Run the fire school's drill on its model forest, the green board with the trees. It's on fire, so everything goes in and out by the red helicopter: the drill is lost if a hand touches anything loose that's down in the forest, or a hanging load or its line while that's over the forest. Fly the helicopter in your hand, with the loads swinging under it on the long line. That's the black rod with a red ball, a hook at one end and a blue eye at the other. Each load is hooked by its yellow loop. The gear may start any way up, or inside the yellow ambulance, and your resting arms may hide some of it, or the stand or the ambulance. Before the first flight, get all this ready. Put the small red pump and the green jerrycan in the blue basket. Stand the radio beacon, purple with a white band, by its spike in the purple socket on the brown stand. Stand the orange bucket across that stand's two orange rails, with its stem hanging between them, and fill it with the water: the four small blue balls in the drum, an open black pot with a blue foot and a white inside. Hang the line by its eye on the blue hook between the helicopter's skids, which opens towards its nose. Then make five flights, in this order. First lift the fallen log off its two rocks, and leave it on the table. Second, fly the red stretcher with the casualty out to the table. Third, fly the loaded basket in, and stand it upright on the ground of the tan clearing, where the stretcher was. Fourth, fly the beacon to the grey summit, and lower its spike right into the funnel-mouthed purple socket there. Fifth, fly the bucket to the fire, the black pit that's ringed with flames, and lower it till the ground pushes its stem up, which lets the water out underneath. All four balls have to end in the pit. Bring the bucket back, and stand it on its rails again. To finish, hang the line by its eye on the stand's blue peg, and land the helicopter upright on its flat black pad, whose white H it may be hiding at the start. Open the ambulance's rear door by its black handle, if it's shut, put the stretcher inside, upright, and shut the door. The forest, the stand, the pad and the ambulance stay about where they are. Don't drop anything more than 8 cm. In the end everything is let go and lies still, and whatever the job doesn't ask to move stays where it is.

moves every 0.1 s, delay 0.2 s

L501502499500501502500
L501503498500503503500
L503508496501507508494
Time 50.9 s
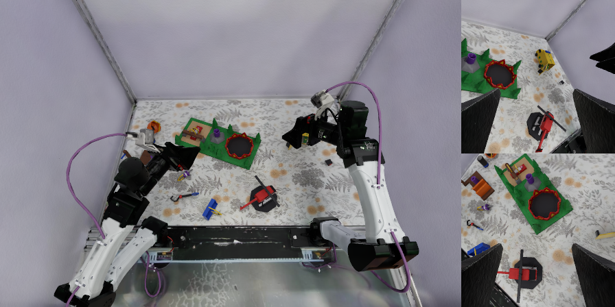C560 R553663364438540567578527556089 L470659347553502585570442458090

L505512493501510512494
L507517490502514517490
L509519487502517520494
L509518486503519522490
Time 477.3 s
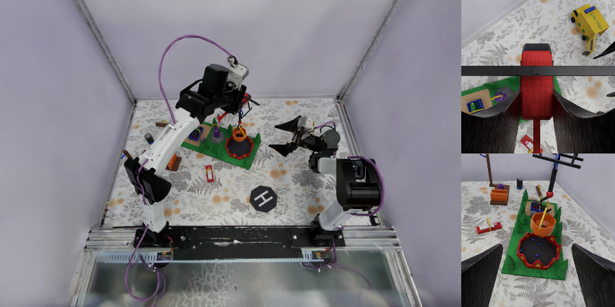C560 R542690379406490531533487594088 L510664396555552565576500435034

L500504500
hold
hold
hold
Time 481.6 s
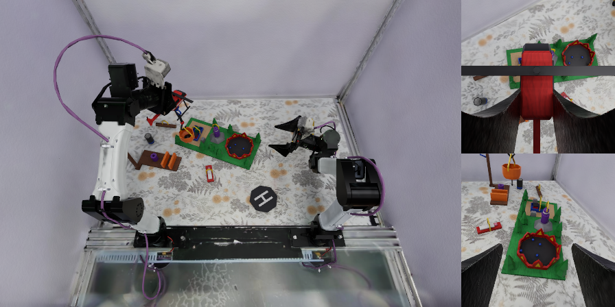C560 R542690379406490531533487594088 L451651385545551573585501448034

L473522483497504500490
L474524483498505500490
L481522484498505499490
L482522484498505499490
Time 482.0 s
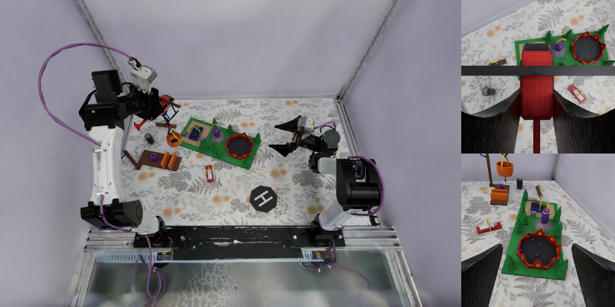C560 R542690379406490531533487594088 L439655382542553574586502449034

L487520485499506499490
L489519486499506499490
L491520487499505499490
L496518489499505498490
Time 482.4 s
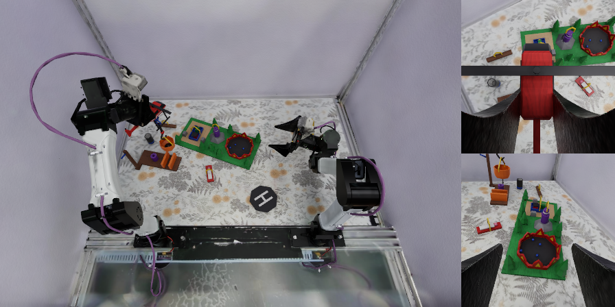C560 R542690379406490531533487594088 L431660380541554574587502450034

L497518489499505498490
L499513491500505498490
L500511492501505498490
L502511492501505498490
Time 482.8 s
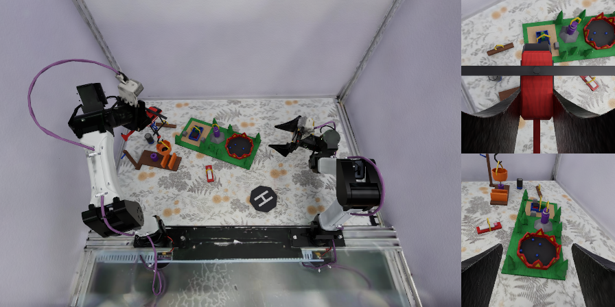C560 R542690379406490531533487594088 L427664379541556572587501450034

L501512492501504497490
L502509493501504497490
L503508494501504498490
L504508495502504498490
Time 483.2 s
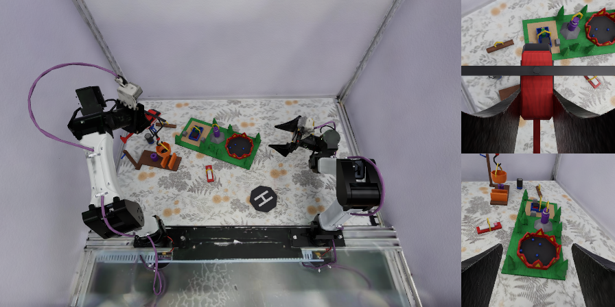C560 R542690379406490531533487594088 L426666378541556572586501450034

L504509495501504498490
L505509495501504497490
L505506495501504497490
L505506495501504497490
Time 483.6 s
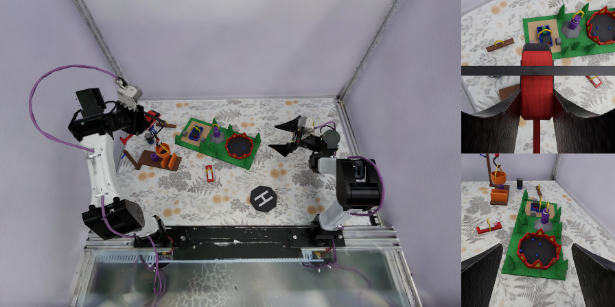C560 R542690379406490531533487594088 L426667378541556572586501450034

L505505495501504497490
L505505495501504498490
L505505495501503497490
L505505494501503497490
L505506494501503497490
L505505494500503497490
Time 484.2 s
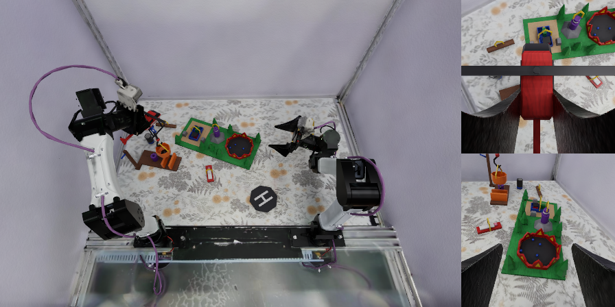C560 R542690379406490531533487594088 L426668378541555572586502449034

L505505494500503497490
L505505495500503497490
L505505494500503497490
L505505494500503497490
L505505494500503497490
L505505495500503497490
L505505495500503497490
L504504495500503498490
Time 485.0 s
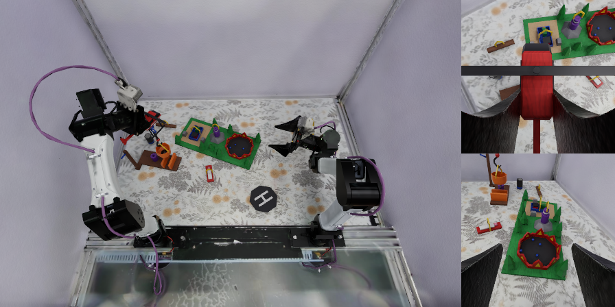C560 R542690379406490531533487594088 L426668378542555572586501449034

L504503496501503498490
L503503496501503498490
L504503496500503498490
L504503496500503498490
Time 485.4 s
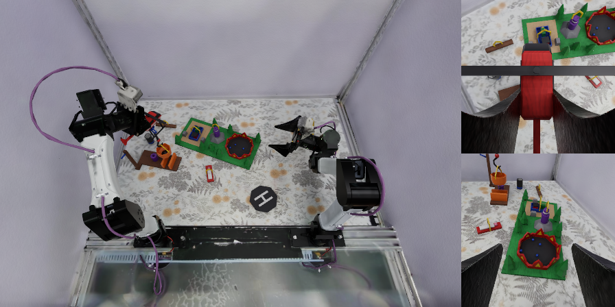C560 R542690379406490531533487594088 L426668378542555572586501449034

L504503496500503498490
L504503496500502498490
L504503496500502498490
L504503496
L504503496
L504503496
L503503496
L503503497
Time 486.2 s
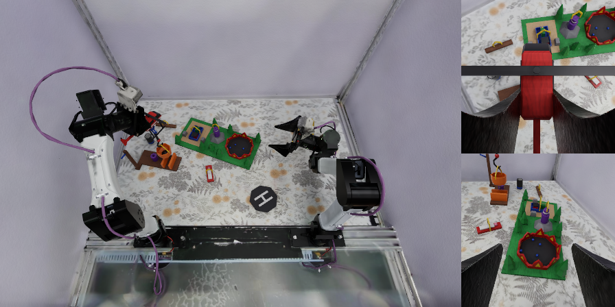C560 R542690379406490531533487594088 L426668377543555572586501448034

L503503497
L502502497
L502502498
L502502498
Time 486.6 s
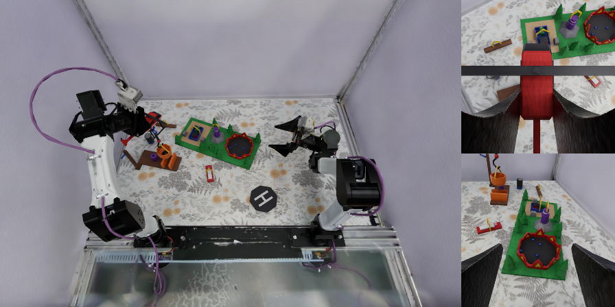C560 R542690379406490531533487594088 L426668377543555572586500448034

L502502498
L502502498
L502502498
L502502498
L502502499
L501502499
L500503500
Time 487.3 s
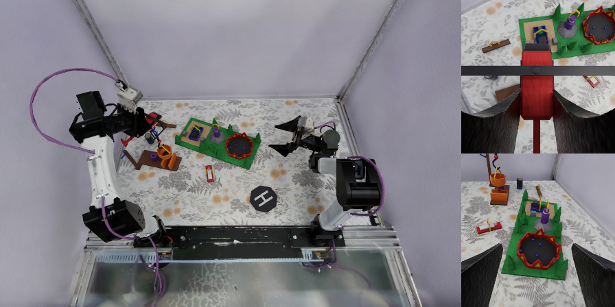C560 R542690379406490531533487594088 L427669377544555571585499448034

L500505501
L499508501
L499510501
L499512501
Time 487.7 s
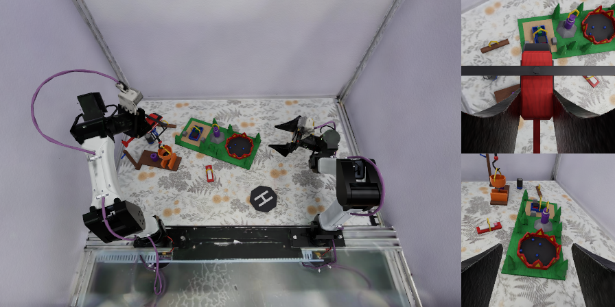C560 R542690379406490531533487594088 L427671377545554571585499447034

L499512501
L499513502
L499513502
L499508502
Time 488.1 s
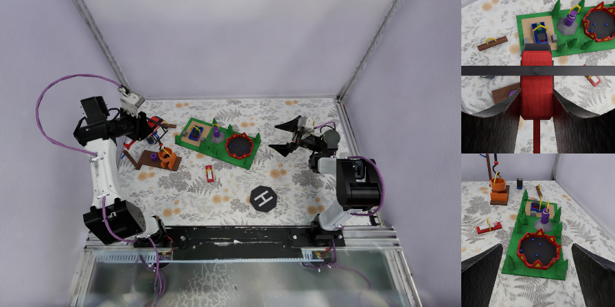C560 R542690379406490531533487594088 L427675376545555571585498447034

L499507502
L499506502
L500507501
L500508501
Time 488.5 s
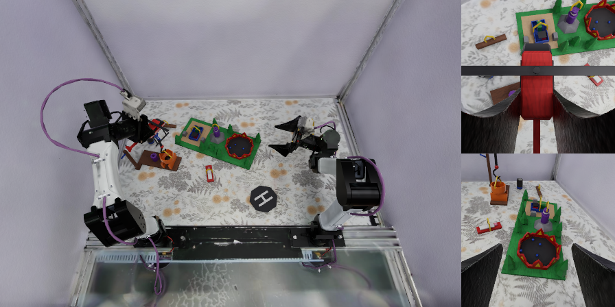C560 R542690379406490531533487594088 L427678377545555571585499447034

L500508501
L500507501
L500506501
L500505501
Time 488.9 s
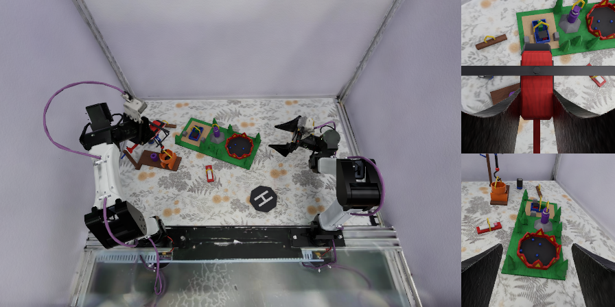C560 R542690379406490531533487594088 L427681377545554571585499447034

L500505500
L500505500
L500504500
L500503500
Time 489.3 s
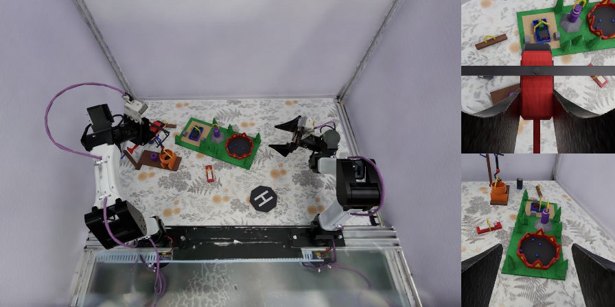C560 R542690379406490531533487594088 L427682377545554571585500447034

L500502500
L500503499
L500503499
L500502499
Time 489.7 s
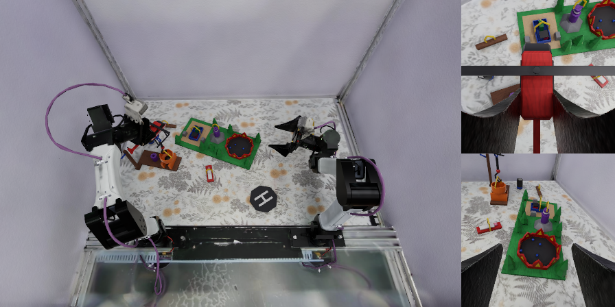C560 R542690379406490531533487594088 L426682377545554572585500447034

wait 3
L500501499
L500502499
L500502498
L499502496
L498501494
L497501493
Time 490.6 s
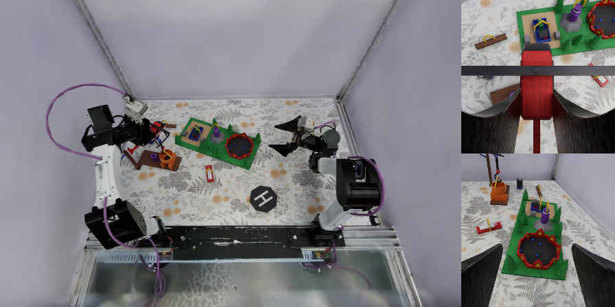C560 R542690379406490531533487594088 L426682377545554571585500447034

L497502490
L497503488
L497505486
L498506486497501499490
